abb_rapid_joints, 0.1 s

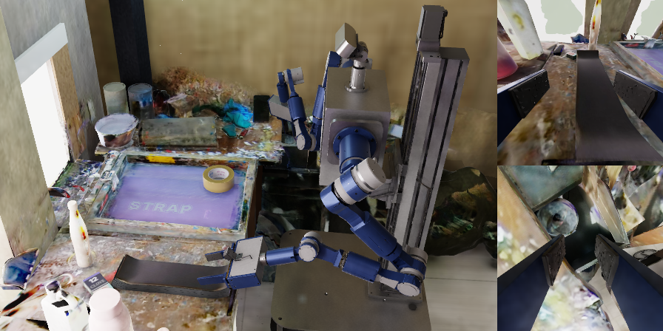R joints -82 103 149 -136 -32 114 43, 218 -558 149, -15 -27 -95, -87 49 -1, 37. L joints -44 -88 108 -146 31 33 -21, 389 395 236, 93 -2 -36, -1 -100 1, 86. Camera 110 1492 1367, 12 -82 -56, -99 -14 0
T_ROB_R: MoveAbsJ [-81.8,103.1,149.0,-135.5,-32.3,114.3,42.6], vmax, fine, tool0;
T_ROB_R: g_MoveTo 37.1;
T_ROB_L: MoveAbsJ [-43.6,-87.9,108.2,-145.6,31.1,32.8,-21.2], vmax, fine, tool0;
T_ROB_L: g_MoveTo 86.0;

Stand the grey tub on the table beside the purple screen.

T_ROB_R: MoveAbsJ [-81.9,102.8,148.9,-135.5,-32.1,114.5,42.7], vmax, fine, tool0;
T_ROB_R: g_MoveTo 35.5;
T_ROB_L: MoveAbsJ [-43.7,-87.8,108.1,-145.8,31.0,33.0,-21.2], vmax, fine, tool0;
